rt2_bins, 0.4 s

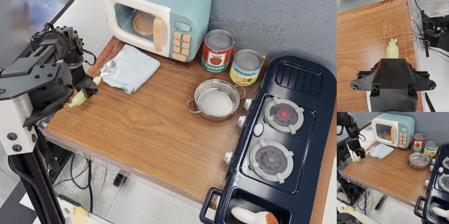R 291 209 44, -2 -1 -100, 18 98 -1, 22. Camera 17 -136 615, 46 23 -86, 45 -89 0

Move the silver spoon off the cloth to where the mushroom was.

0 119 87 134 128 129 99 255
